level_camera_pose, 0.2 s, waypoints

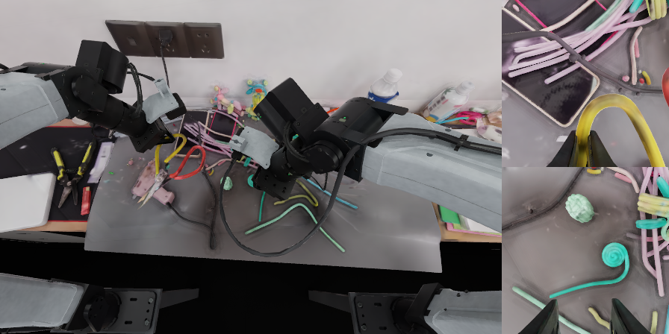R 19 427 192, -40 90 15, 42 4 91, 35. L -200 439 307, 36 89 26, 55 2 -84, 8. Camera 557, -1 89 46, 100 1 0
R505607298460590515542504591035 L450610327536589526555502416008

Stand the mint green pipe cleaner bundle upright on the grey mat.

R498608303475593527574500567044 L434610327530589535579497439000
